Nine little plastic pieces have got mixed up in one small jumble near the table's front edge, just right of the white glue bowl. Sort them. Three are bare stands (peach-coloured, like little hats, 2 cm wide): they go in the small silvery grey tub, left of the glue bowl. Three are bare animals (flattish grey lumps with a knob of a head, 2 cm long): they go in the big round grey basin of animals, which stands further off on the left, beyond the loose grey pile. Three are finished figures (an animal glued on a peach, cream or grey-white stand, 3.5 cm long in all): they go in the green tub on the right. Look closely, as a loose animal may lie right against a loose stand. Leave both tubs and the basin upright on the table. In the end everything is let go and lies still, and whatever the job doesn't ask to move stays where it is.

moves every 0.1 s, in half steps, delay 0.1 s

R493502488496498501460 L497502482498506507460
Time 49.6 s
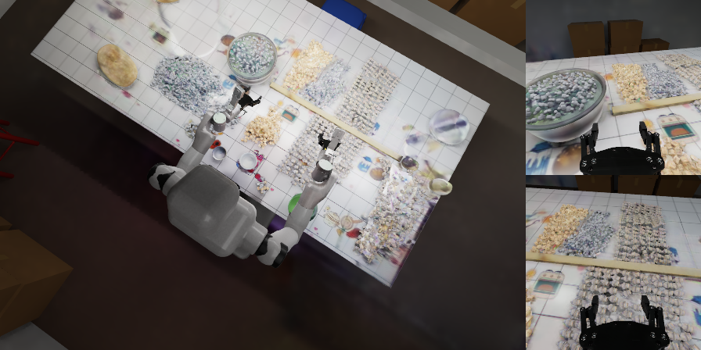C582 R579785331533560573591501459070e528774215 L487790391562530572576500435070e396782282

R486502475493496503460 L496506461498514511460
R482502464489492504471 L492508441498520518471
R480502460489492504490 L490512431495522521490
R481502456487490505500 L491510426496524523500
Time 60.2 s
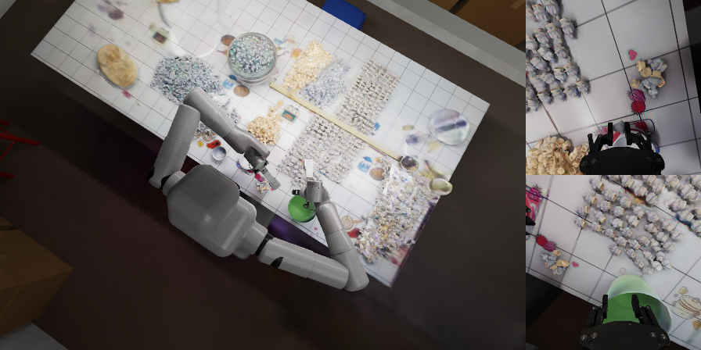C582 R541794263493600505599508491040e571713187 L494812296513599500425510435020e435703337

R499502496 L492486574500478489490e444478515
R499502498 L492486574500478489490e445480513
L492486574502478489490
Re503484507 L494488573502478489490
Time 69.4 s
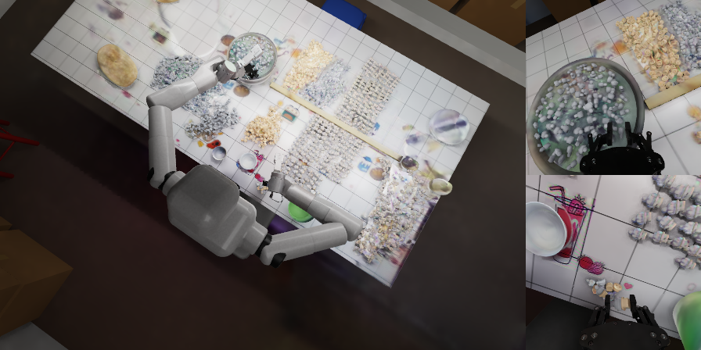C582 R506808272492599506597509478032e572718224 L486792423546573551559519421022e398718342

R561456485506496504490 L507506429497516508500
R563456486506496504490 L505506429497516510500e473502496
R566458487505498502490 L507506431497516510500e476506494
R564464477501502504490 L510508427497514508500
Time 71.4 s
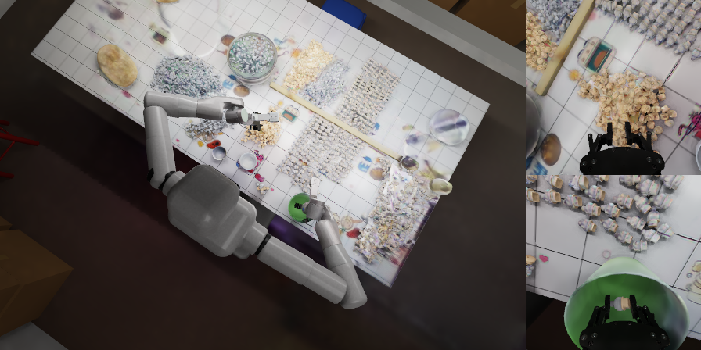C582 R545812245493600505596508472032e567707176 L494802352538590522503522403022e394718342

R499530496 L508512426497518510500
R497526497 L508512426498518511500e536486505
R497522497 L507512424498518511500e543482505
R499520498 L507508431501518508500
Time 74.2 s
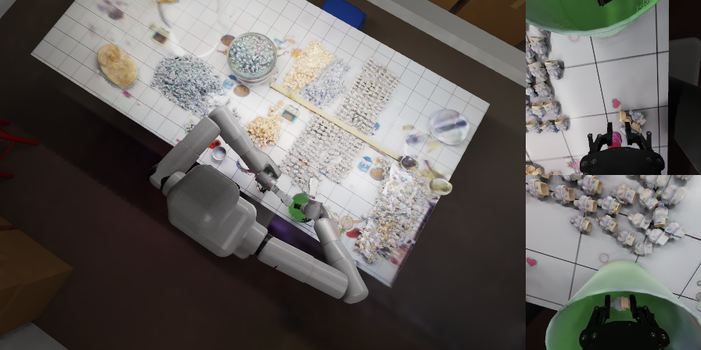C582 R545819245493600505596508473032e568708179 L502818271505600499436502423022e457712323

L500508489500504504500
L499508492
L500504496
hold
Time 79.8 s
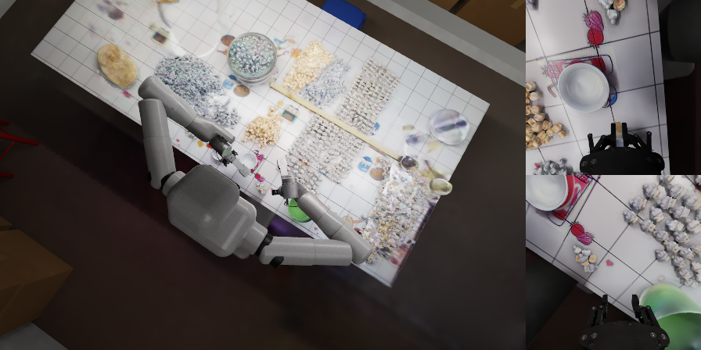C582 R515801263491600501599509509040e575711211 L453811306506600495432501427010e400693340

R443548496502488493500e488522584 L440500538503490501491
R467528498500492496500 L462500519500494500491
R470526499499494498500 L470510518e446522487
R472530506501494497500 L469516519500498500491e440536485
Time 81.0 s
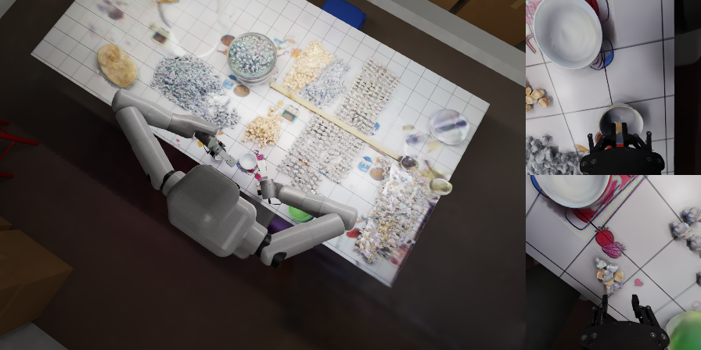C582 R499816265497600502598502519040e569720235 L437817318506600498435502424010e373703334

R491512499e490498523 L492516501e477536490
R489510500499498498500e489496528 L493516498
R497504503 L495508498
hold
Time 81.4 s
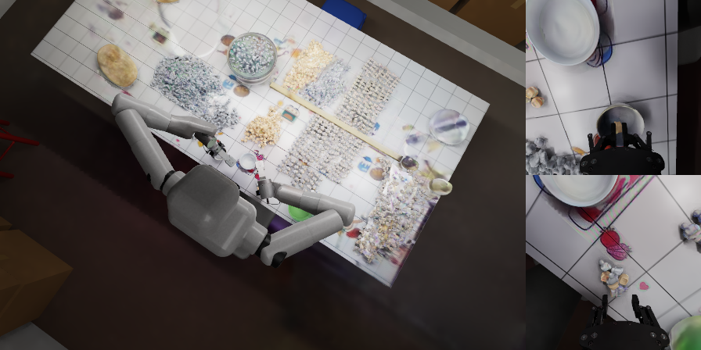C582 R497818265497600502598502520040e567720239 L435820318505600498435502424010e370707333

hold
hold
R503506501 L499502498500502500514
R502512499 L499502498500502500509
R499512498 L499500498498500501506
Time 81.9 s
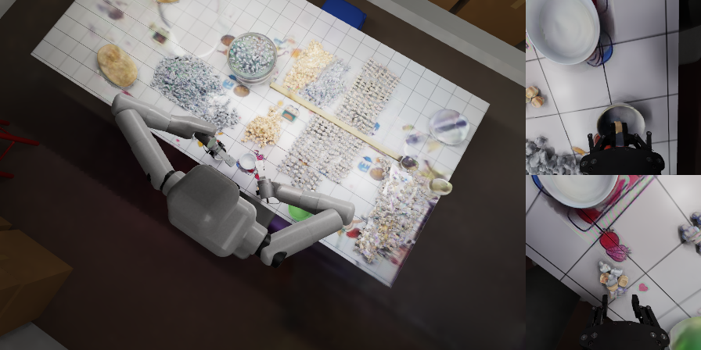C582 R498819265498600502598502521040e567720239 L435820319506600498435502424015e370708333

R497512497 Le484522491
R497514499 Le480526488
R499512496
R499512496
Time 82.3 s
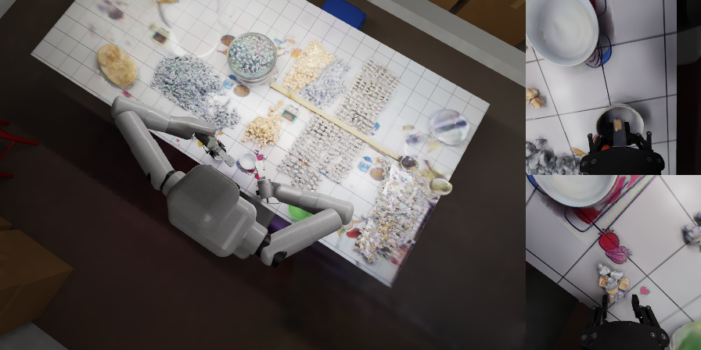C582 R498822265498600502598502521040e566722240 L435820318505600497435501424018e368710332

R499514498e495500508 L500500504
R497512499e495498510
R500510500 Le486520491
R501512502 Le486520491
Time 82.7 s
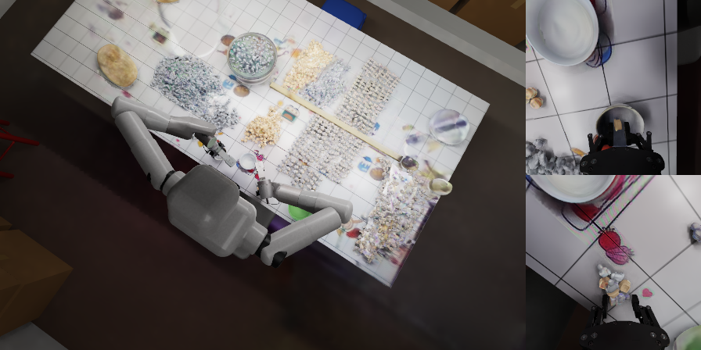C582 R498824265498600502598502521040e566722241 L435820318505600497434501425018e368711332

R499510498
R497504497
hold
hold
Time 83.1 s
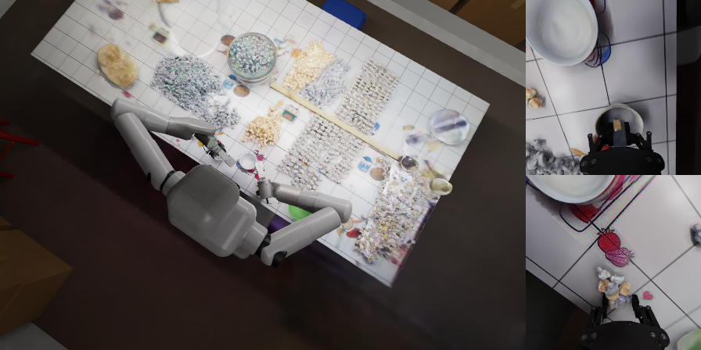C582 R498825265498600502598502521040e565723241 L435820318505600497435501424018e367713331

hold
hold
hold
R500500500500500500460
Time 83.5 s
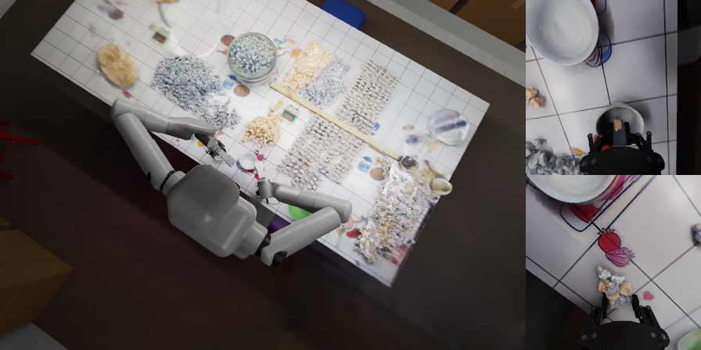C582 R497825265498600502598502521040e565723241 L435820318505600497435501424018e367713331

R500500500500500500460
R500500500500500500468
R500500500500500500468
R500500500500500500468
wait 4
R504474499 L500500500500500500512
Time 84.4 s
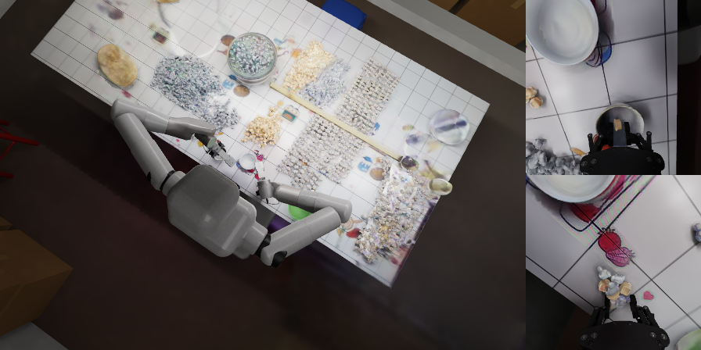C582 R497825265498600502598502521033e566722241 L435820318505600497435501424018e366713331

R507448497 L500500500500500500512
R523436499504496505490 L500500500500500500508
R539438496503496507490
R552440495501498508490 L508474493
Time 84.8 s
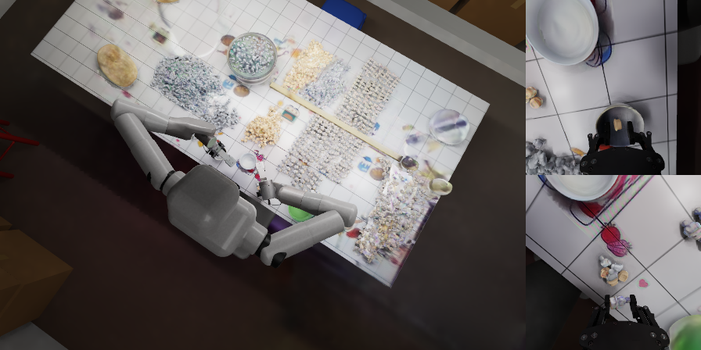C582 R499816263495600501597505523033e569716236 L435820318505600497435501424029e366713331

R556442500500498511490 L516450487499496498500
R560444507502500512490 L536448477500496496500
R562446510504504511490 L545460472499496496500
R564450510507510512490 L552478463
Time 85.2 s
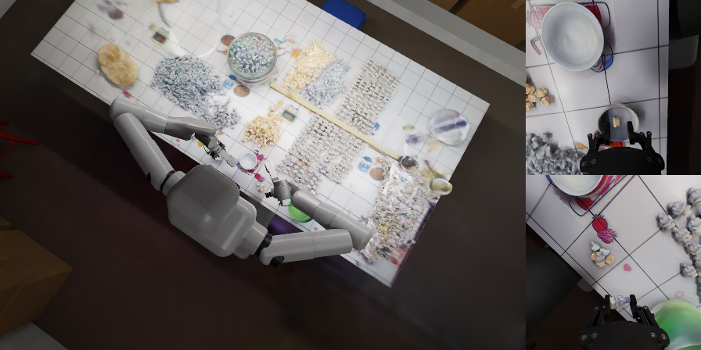C582 R509806261486599500596513525033e574707218 L439813315505600496437501422029e368712332

R566452509509516512490 L555492459
R568460508511526513490 L555500453497504499500
R568466510515534511490 L556502450496504500500
R570474492515536511490 L555504455
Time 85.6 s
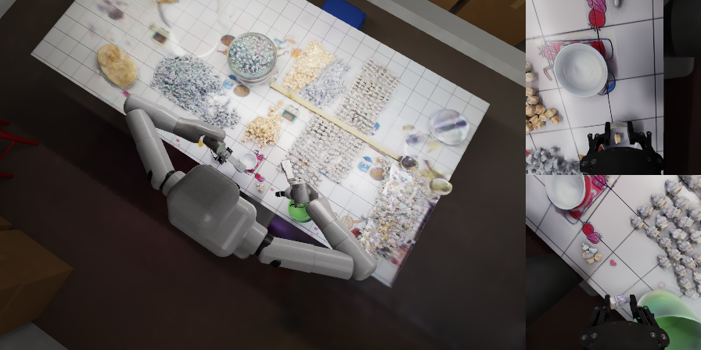C582 R520797263477597508597521515033e573704195 L449811307506600495438500422029e379716337

R569480478515532511490 L555504455
R559488458509528512490 L555504453
R549492444504524509490 L556504457
R548500441499516503490 L555502464502502499500
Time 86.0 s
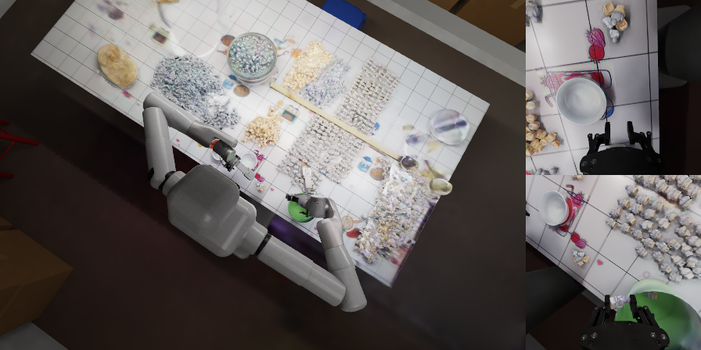C582 R532794257472594521596529498033e564706172 L460811297506600493438498422029e394720341

R546506441497508497490 L554502462502500499500
R541522456495494487490 L554502462503498501500e597492501
R536534467494484479490 L556504461e597496495
R519546482493476477490 L556506463504498500500
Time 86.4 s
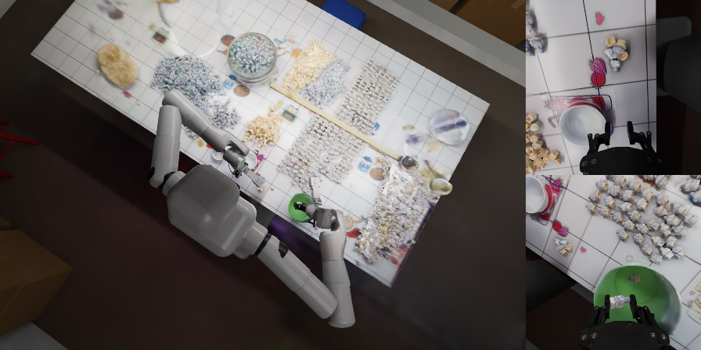C582 R542797248479596519598522498033e558706162 L470812289505600494439498421029e412720342

R505554492491472478490e538492548 L552508458504496500500
R497558497490472485490 L547514456503496501500e586502477
R490556497488478492490 L541516463503496501500e582482479
R495546498491486493490 L535512480505496502500
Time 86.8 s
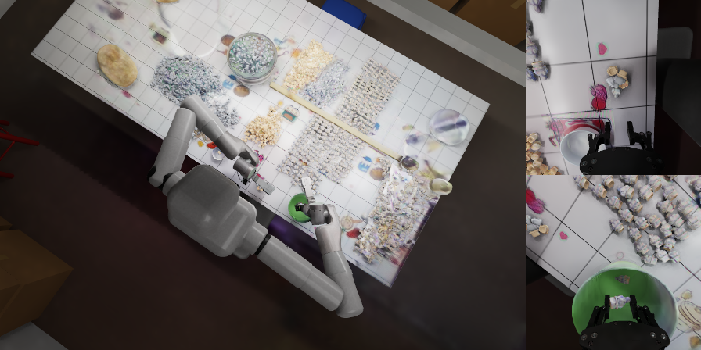C582 R545807247491599511599508514033e563706170 L480814281504600495442499418029e428722339

R496536501494490496490 L527512485
R496530500496494500490 L521512488e547472482
R500526500 L515512488503498501500e547462482
R500520500496498500490 L513506499
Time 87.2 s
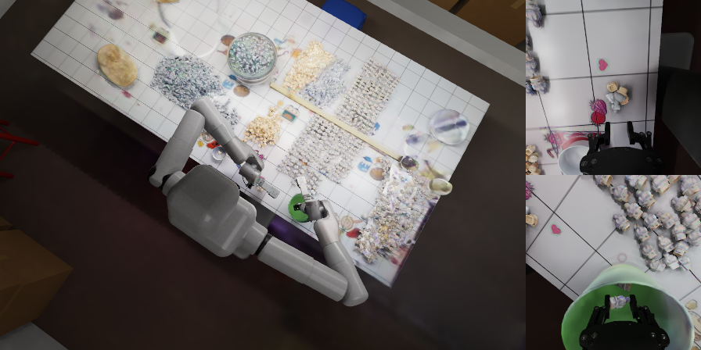C582 R544814247493599507598506520033e568707178 L484817277503600496444499417029e438719335

R500516500 L512506498
R500516500 L511506496e528478485
R499516498497498499490 L510508494503498501500e530474484
R499516498 L511506500
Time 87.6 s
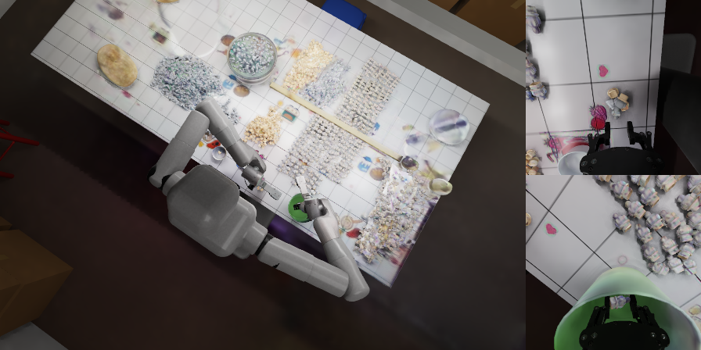C582 R544817247493600506598506520033e569708181 L486818275503600498444500417029e444715333

R497510499 L508504499
R499506498
hold
hold
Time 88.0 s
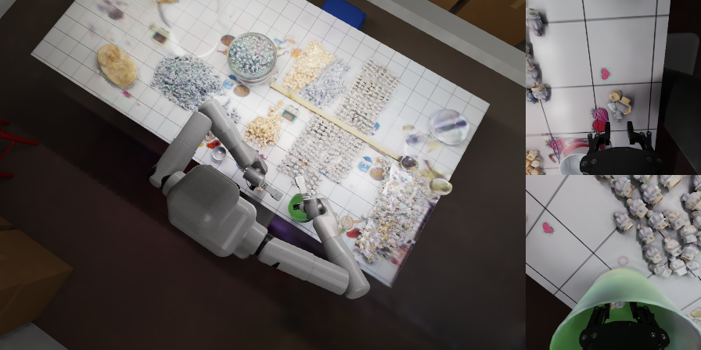C582 R544819247493600505598505521033e570709183 L488818275503600499445501417029e446714331

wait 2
R502500499500500500514 L500506500
R500500500500500500510 L499512498
R500500500500500500508 L499512498
L499512498
L499514498
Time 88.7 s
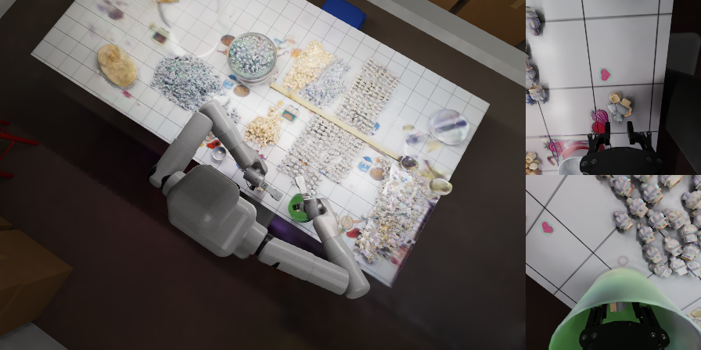C582 R544819247493600505598505521041e570709183 L488820275503600500445501417029e447715331

L499514496
L499514496
L499514498e507502495
L499514498e505500496
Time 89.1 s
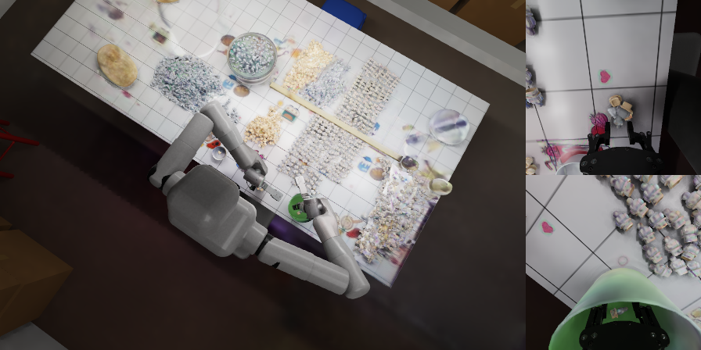C582 R544819247493600505598505521041e570709183 L488823275503600499445501417029e447717330

L501512502
L501512502
L497508499
L499504496
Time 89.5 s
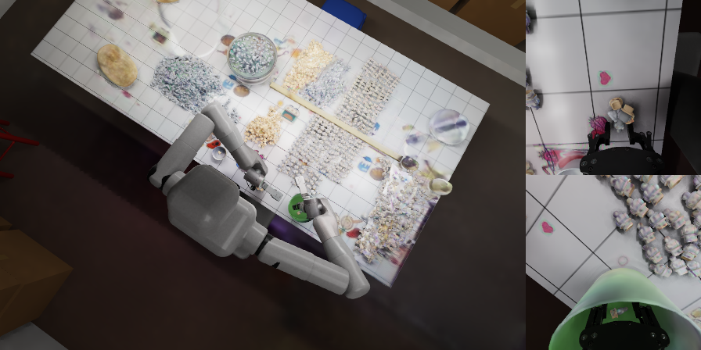C582 R544819247493600505598505521041e570709183 L488825275503600500445501417029e448717330

hold
hold
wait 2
L500500500500500500471
L500500500500500500471
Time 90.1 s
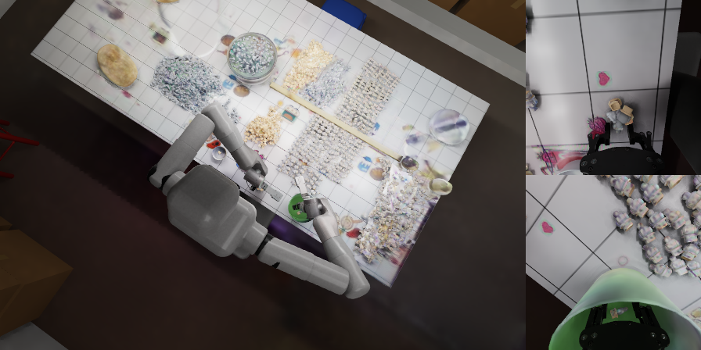C582 R544819247493600505598505521041e570709183 L488825275503600499445501417024e448718330

L500500500500500500482
L500500500500500500482
L500500500500500500482
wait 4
R500500500500500500505 L500472504499498498490
R500500500500500500505 L497444510
L501436536499494492490
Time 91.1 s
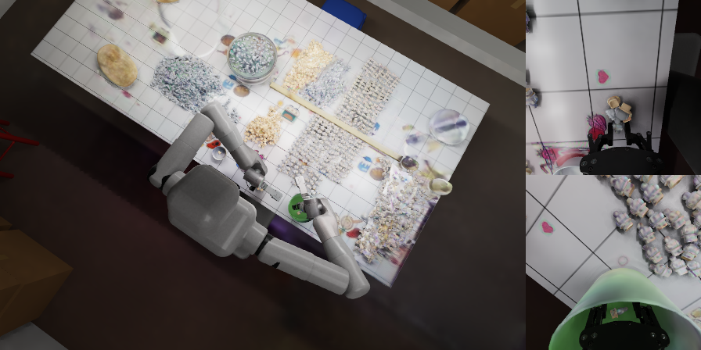C582 R544819247493600505598505521043e570709183 L487822275502600499446500416019e447716331

L502444555499490487490
L499454558502486489490
L499466563503486490490e449456522
L495478571503486490490e445460519
